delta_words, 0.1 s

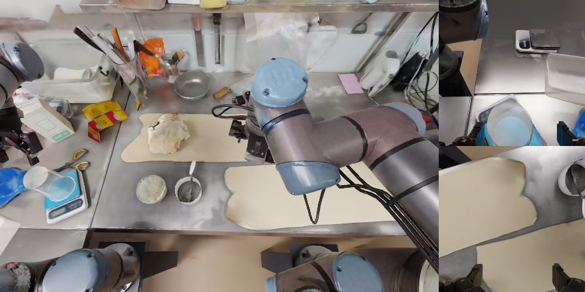R 99 510 274, 5 98 21, -96 -1 29, 86. L -609 552 230, -8 80 -59, -100 -4 8, 87. Camera 781, -1 89 46, 100 1 0

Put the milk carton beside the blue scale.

R right 11 up 9 tipleft 1 open 2 L right 0 tipaway 0 open 1
